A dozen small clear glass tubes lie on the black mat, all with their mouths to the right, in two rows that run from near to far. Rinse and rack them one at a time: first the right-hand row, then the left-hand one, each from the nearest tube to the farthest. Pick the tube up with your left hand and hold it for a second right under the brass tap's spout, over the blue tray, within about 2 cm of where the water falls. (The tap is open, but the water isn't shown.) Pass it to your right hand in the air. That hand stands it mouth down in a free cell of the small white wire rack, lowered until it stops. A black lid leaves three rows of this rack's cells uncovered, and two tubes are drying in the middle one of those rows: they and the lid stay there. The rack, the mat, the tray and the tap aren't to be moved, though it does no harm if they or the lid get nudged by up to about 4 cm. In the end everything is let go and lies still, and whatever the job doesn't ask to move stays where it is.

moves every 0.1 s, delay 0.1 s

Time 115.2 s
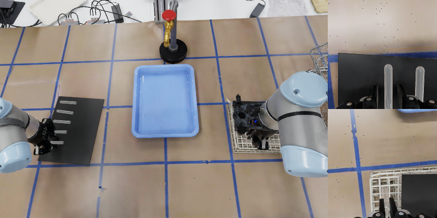C566 R566672300500600500504500600010 L387701304500600500501500600031

R500516500
R500520500
R500523500
R500523500
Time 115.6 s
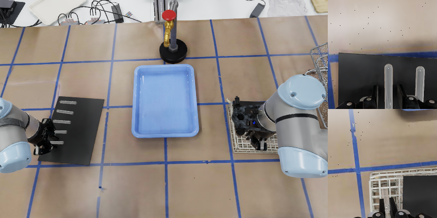C566 R566675300500600500504500600010 L387701304500600499501501600031

R500523500
R500521500
R500519501
R500515501
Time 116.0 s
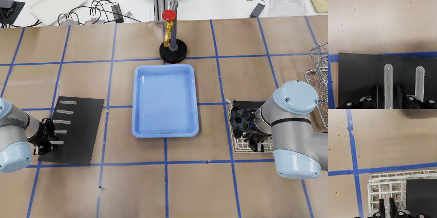C566 R566680300500600500504500600010 L387701304500600500501500600031

R500513501
R500509500
R499507500
R499504500
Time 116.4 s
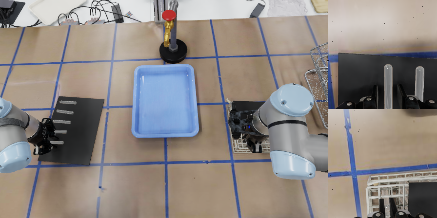C566 R566684300500600500504500600010 L387701304500600500501500600031

R499503500
hold
hold
hold
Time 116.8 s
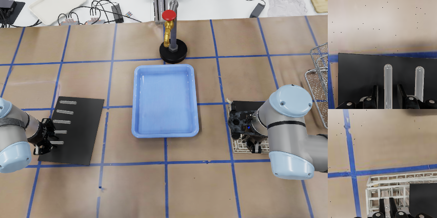C566 R566685300500600500504500600010 L387701304500600500501500600031

hold
hold
R500499500500500500520 L500500500500500500470
R500499500500500500520 L500500500500500500470
R500492500500500500520 L500500500500500500470
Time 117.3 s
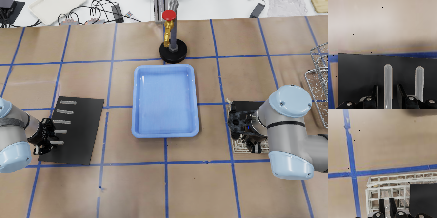C566 R566685300500600500504500600010 L387701304500600500501500600031

R500486501500500500520
R498467506501500500513 L500493500500500500481
R496451512 L500487501500500500490
R490434525501504500500 L506469504501501500490
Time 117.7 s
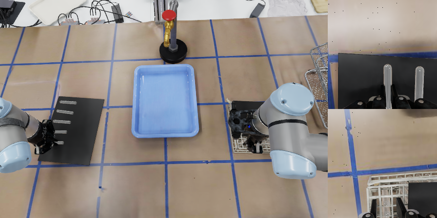C566 R565682300500600500504500600030 L387700304500600500501500600010

R484423537500508500500 L511453507501501501490
R480424546500521500500 L526440516505504501490
R478428551500533500500 L540431523508508501490
R477437553500544500500 L554434532515514502490
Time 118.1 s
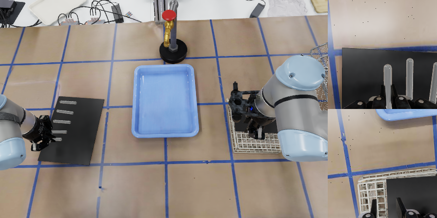C566 R562665308500600500511500599030 L389691306500600501502499600011

R476444555500551500500 L565439537520519502490
R475450556500554500500 L572449542524523504490
R474454558500556500500 L576457545527526505490
R474458560500557500500 L579466546529528508490
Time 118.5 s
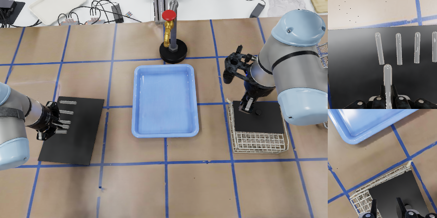C566 R556651321500600500549500587030 L403676315499599516516484597011

R473461561500558500500 L580472546530528509490
R473463562500558500500 L582477546530528512490
R473465562500558500500 L582481546530527513490
R474468560500553500500 L583484547530526515490
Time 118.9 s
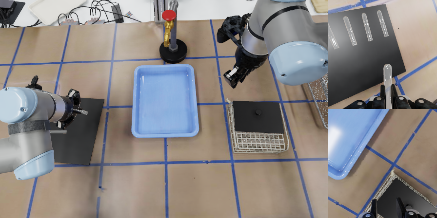C566 R550641336500600500584500554030 L422669327498592540540464584011

R475470558500549500500 L583486547530525516490
R477474553500538500500 L583488547530524518490
R479477549500529500500 L583489548530523520490
R483482539500519500500 L583490549530522521490
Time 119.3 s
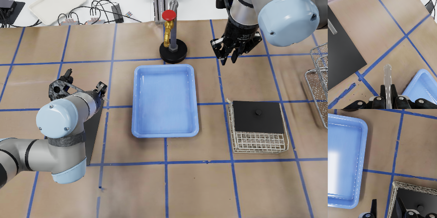C566 R544634350500600500599500516030 L442665339497578562562452563011

R487487531500511500500 L583490549530521523490
R491491520500506500500 L582492549530519524490
R495495513500503500500 L582493549530517525490
R498497507 L582495551529515525490
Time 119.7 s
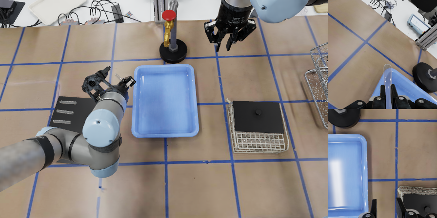C566 R540630358500600500600500504030 L461662351497560580580453537011

R499499504 L582496552527513524490
L579498551522509520490
L575500549518507516490
L565502544512504511490
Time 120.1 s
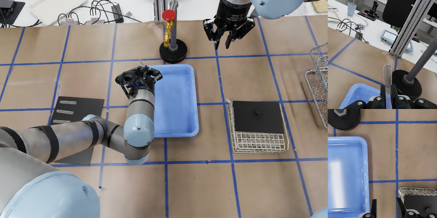C566 R540630359500600500600500503030 L481661364497539592592464518011

L557503539508503507490
L543504530504501504490
L532504522502501502490
L521503514
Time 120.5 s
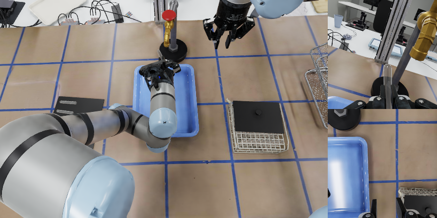C566 R540630359500600500600500503030 L494661374497531595594470513011

L512502508
L507502504
L503502502
L502502501
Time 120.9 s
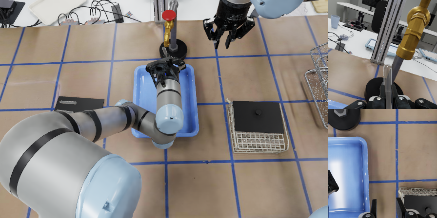C566 R540630359500600500600500503030 L498661377498531595595470512011

hold
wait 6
R494500499
R488500499
R469501498 L500499495502500502490
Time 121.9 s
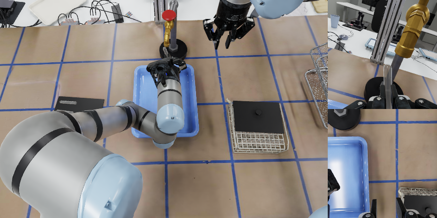C566 R539630359500600500600500503030 L499662377498531595595470512011

R453502497 L500499490504501504490
R434504497 L502496476509502509490
R420506496 L504495463513503514490
R417510495 L508488454518504519490
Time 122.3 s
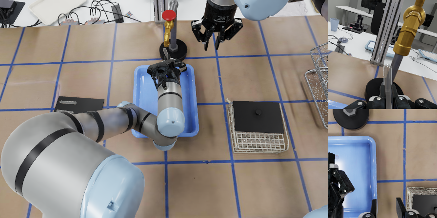C566 R530630359500600500600500503030 L499661375497528596596473510011

R417513495 L512482449520504522490
R434523495 L515477455520503521490
R451532496 L516475461518502519490
R470535498 L514478472514501515490
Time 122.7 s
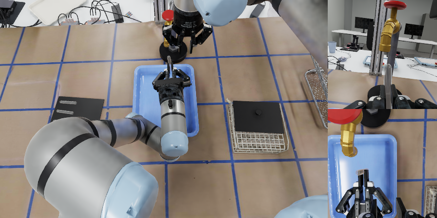C566 R511634357500600500600500503030 L502658364497512599599488504011

R483537499 L512481481511500511490
R491532499 L508487489507500507490
R496525500 L505492494504500504490
R498517500 L503496497502500502490
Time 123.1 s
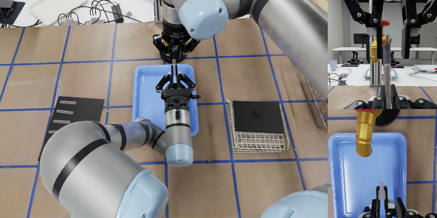C566 R505641357500600500600500503030 L505653358497502600600498503011

R499511500 L502498498
R499507500
R499504500
R499502500
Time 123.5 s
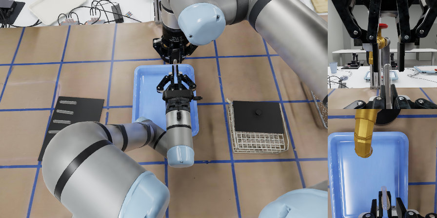C566 R505644357500600500600500503030 L505652358497501600600500503011

hold
hold
hold
hold
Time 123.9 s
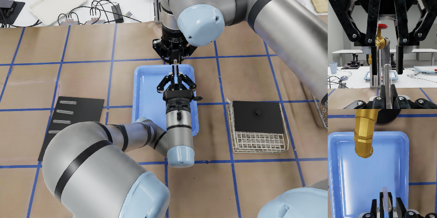C566 R505645357500600500600500503030 L505652357497500600600500503011

hold
R501499500500500500470
R501499501500500500470
R501499500500500500470
hold
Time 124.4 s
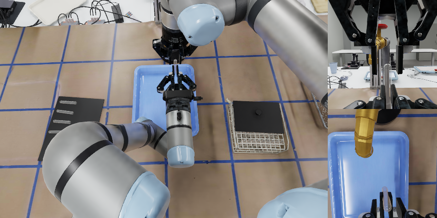C566 R505645357500600500600500503024 L505652357497500600600500503011

R501500500500500500481
R500500500500500500490
R500500500500500500490
R500500500500500500490 L500500500500500500520
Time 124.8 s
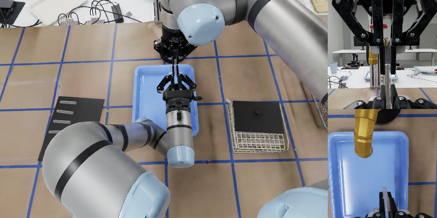C566 R505645357500600500600500503010 L505652357497500600600500503011

L500500500500500500520
L500500500500500500520
L500500500500500500520
L499500500500500500516
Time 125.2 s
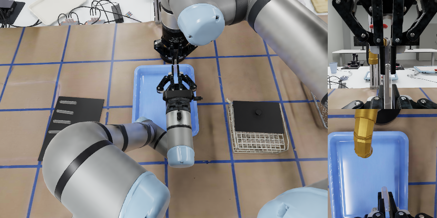C566 R505645357500600500600500503010 L505652357497500600600500503023

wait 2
L499500493
L499500486
L490499470
L482498456499500498500
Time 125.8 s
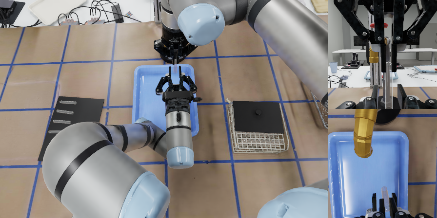C566 R505645357500600500600500503010 L505653356497501600600500503031

R507500500 L458499455493500492500
R513500500 L438501459488499486500
R533500495 L424505466480497479500
R550500491 L417509471474496473500
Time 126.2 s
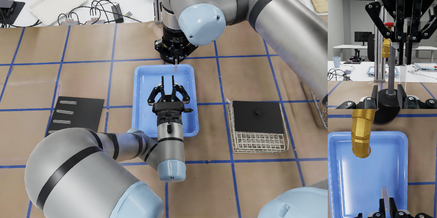C566 R506645357500600500600500503010 L497653346497506600600495503031

R566501478501492500490 L416512473469493469500
R576502466501484500490 L416515474467491466500
R573503456500470500490 L416517473465487465500
R568503449500459500490 L417518473464484465500
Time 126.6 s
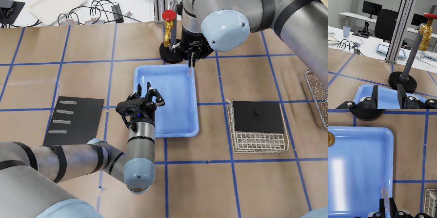C566 R520645353500600500600500509010 L476655341497530595596473511031

R560504444500451500490 L417519472464481466500
R553504441500446500490 L418519472464479467500
R547505438500443500490 L418519472464477469500
R543505436500442500490 L419519472464475471500
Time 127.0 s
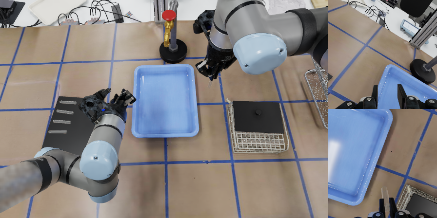C566 R536646340500600500589500545010 L456660335497558581582455535031

R541507434500441500490 L419519472464473473500
R539508433500441500490 L420518472464471475500
R538512435500442500490 L420519472464469478500
R536515437500443500490 L421519473464468480500
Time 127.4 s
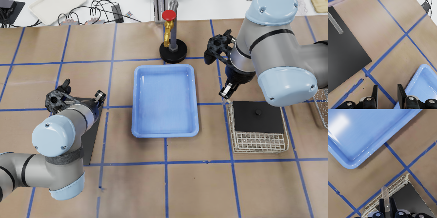C566 R546647324500600500557500582010 L436665329497581559560454566031

R535521441500450500490 L421521473464466483500
R534527444500457500490 L422523474464466485500
R530534451500469500490 L421528475465466488500
R527539458500480500490 L421532476467467491500
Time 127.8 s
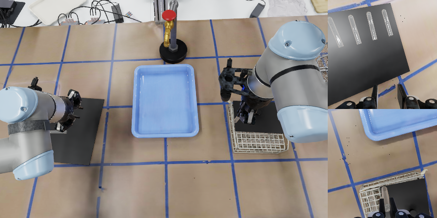C566 R555652310500600500517500598010 L417671323498595531532471590031

R521540469500488500490 L425539478472472494500
R517539478500494500490 L429544480477477496500
R511532487 L441545485484485498500
R508525492 L451545489490490499500
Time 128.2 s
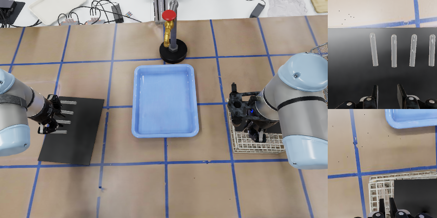C566 R560661302500600500504500600010 L399680318500600507507493599031

R504516496 L465538493494495500500
R502510498 L476531496497497500500
R501506499 L486521497
R501504499 L492513498
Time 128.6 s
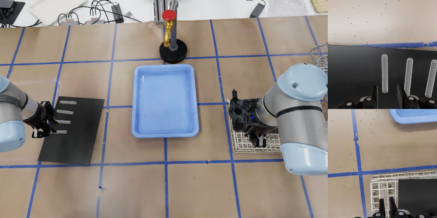C566 R562665300500600500504500600010 L389689316500600500501500600031

R501503499 L496507499
R500502499 L498503499
hold
hold
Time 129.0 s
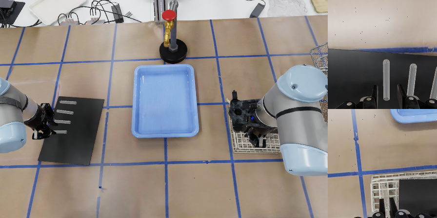C566 R562666300500600500504500600010 L388692315500600500500500600031

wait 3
R500502500 L500505500
R500504500 L500511500
R500506501 L500517500
R500508501 L500522500
R500509500 L500522500
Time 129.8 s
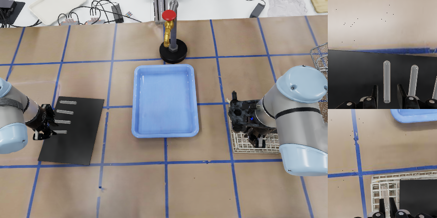C566 R562667300500600500504500600010 L388694315500600500500500600031

R500510500 L500521500
R500510500 L500517500
R500509500 L500513500
R500508500 L500509500
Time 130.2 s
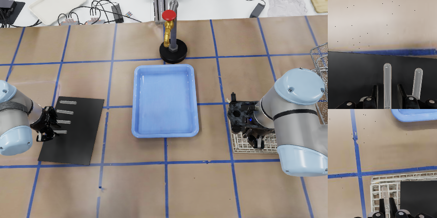C566 R562669300500600500504500600010 L388699315500600500500500600031

R500507500 L500505500
R500505500 L500503500
R500504500 L500502500
R500502500
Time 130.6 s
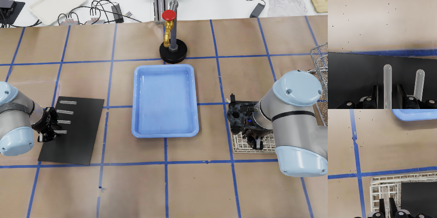C566 R562671300500600500504500600010 L388700315500600500500500600031

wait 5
R500503500
R500505500
R500511500
R500516500
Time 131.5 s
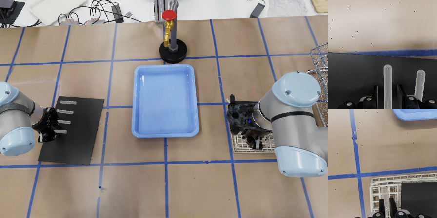C566 R562672300500600500504500600010 L388701315500600500500500600031

R500520500
R500523500
R500524500
R500523500
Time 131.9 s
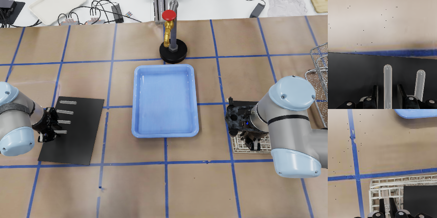C566 R562676300500600500504500600010 L388701315500600500500500600031

R500521500
R500519501
R500516501
R500513501
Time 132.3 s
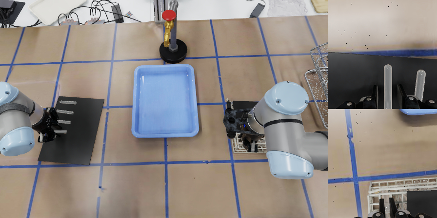C566 R562681300500600500504500600010 L388701315500600500500500600031

R500510500
R500507500
R500504500
R500502500
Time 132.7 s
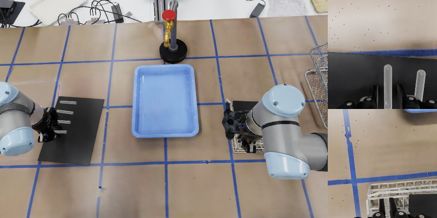C566 R562684300500600500504500600010 L388701315500600500500500600031

hold
hold
hold
R500500500500500500520 L500500500500500500470
R500500500500500500520 L500500500500500500470
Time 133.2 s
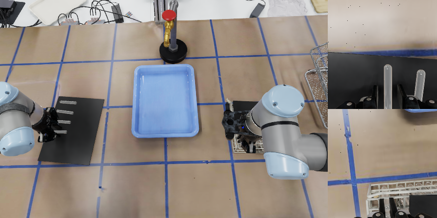C566 R562684300500600500504500600010 L388701315500600500500500600031

R500493500500500500520 L500500500500500500470
R500487501500500500520
R498468506500500500513 L501493500500500500481
R496451512 L501486500500500500490
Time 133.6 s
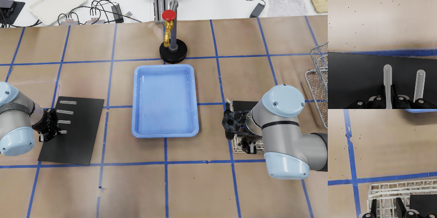C566 R562684300500600500504500600030 L388701315500600500500500600010

R491435525500504500500 L507467503501501500490
R487423536500508500500 L513450506502501500490
R483424545500521500500 L530436515506506500490
R481428550501533500500 L545428522511510501490
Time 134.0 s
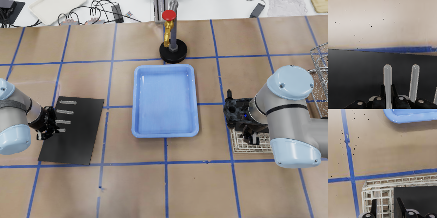C566 R560670306500600500507500600030 L389694316500600500501500600010

R480437553500544500500 L560432529518517502490
R480444554500551500500 L570439533523523504490
R479450556500555500500 L577450537527527506490
R479454558500557500500 L582459538530529507490
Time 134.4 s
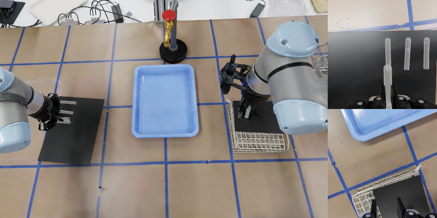C566 R555654318500600500538500592030 L401678322499599513513487598010

R478457559500558500500 L585468540531530510490
R478460561500558500500 L587473540532530511490
R478462562500558500500 L588478541532529514490
R477464562500557500500 L588483540532529516490
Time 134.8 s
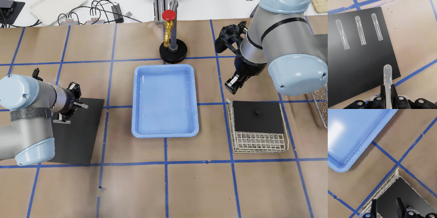C566 R550644332500600500577500564030 L421669333498592539538465585011

R478468560500553500500 L589485541532527518490
R479470558500548500500 L589487541532526520490
R481474553500538500500 L589488542532525521490
R482477549500529500500 L589489543532523523490
